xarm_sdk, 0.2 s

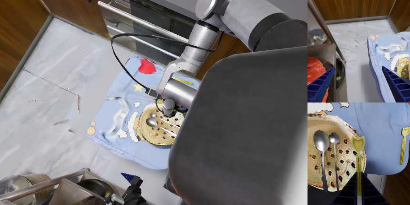R 160 -166 119, 3 0 -100, 1 -100 0, 9. L 233 218 205, 79 -12 -60, -15 -99 1, 103. Camera 166 16 1093, 8 -17 -98, -90 -43 0
right.set_servo_cartesian([159.9, -165.6, 119.1, -180.0, -1.6, 0.8])
right.set_gripper_position(74)
left.set_servo_cartesian([233.3, 217.6, 205.1, 179.0, -53.2, -7.6])
left.set_gripper_position(850)

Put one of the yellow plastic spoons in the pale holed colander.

right.set_servo_cartesian([165.4, -126.8, 111.5, -179.8, -1.0, 0.7])
right.set_gripper_position(0)
